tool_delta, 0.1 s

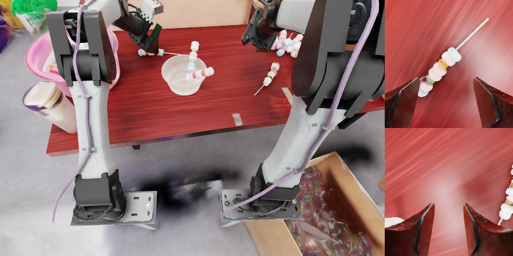R 209 437 586, 5 70 71, 91 26 -32, 42. L -158 504 669, 50 72 48, 65 5 -76, 78. Camera 566, 1 87 50, 100 -1 0

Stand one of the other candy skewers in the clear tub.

R500500500500500500501 L494502523500500500501
